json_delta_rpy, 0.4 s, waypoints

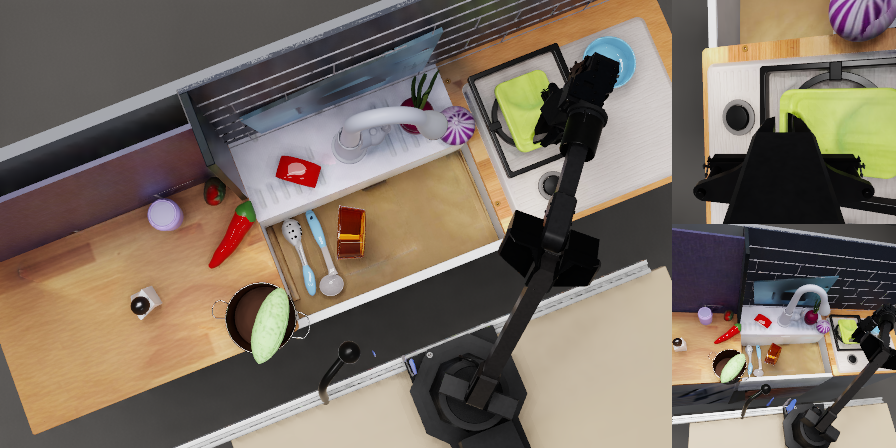R 293 -241 52, -26 33 -91, 96 0 -28, 15. Camera 189 117 1278, 8 -2 -100, -37 -93 -1

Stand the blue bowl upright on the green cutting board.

{"arm": {"position": {"x": 12.7, "y": -77.3, "z": 31.2}, "rotation": {"roll": -13.3, "pitch": -16.9, "yaw": -8.2}, "grip": 0.46}}
